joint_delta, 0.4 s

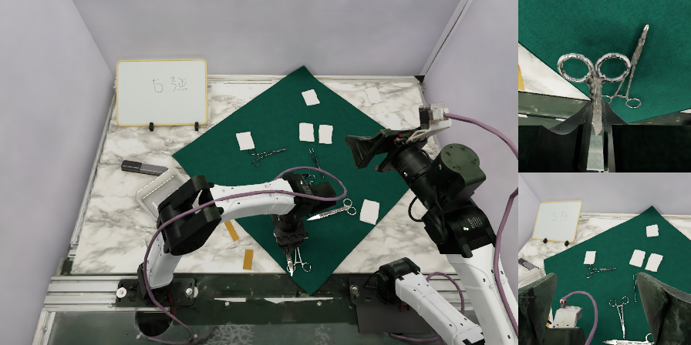R joints 19 38 56 -21 -5 16, 248 -193 363, 91 40 -6, 37 -88 -28, 88. L joints -68 115 88 -65 0 -77, 107 -41 48, -2 4 -100, 17 -99 -4, 12. Camera -172 45 946, 49 -1 -87, -1 -100 1

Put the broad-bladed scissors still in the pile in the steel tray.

L500472526459501500488
